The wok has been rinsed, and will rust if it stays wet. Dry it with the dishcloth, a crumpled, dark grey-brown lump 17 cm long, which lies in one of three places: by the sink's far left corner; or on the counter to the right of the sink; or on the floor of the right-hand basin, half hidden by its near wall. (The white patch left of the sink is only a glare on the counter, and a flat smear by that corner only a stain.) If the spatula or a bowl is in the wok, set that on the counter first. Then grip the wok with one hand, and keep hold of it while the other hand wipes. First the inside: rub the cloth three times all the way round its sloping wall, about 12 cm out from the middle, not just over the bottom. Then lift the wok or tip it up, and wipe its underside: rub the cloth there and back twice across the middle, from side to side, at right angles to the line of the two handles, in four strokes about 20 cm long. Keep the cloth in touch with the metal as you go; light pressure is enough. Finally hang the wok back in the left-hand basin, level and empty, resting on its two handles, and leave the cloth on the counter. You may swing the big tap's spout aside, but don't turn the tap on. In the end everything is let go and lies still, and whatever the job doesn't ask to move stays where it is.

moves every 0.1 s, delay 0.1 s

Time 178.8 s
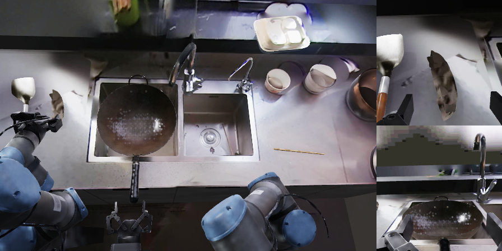C568 R473755279496500600600500504087 L385768361498564577600500503088

hold
hold
hold
hold
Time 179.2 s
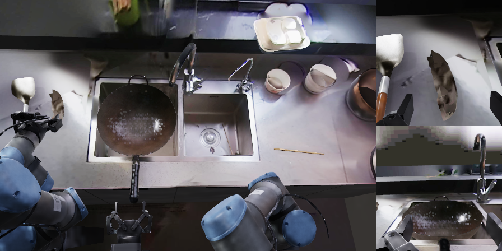C568 R473755279496500600600500504087 L385768361498564577600500503088

hold
hold
hold
hold
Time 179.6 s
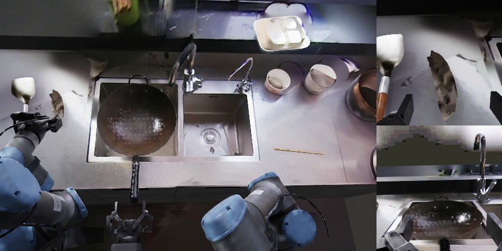C568 R473755279496500600600500504087 L385768361498564577600500503088

done
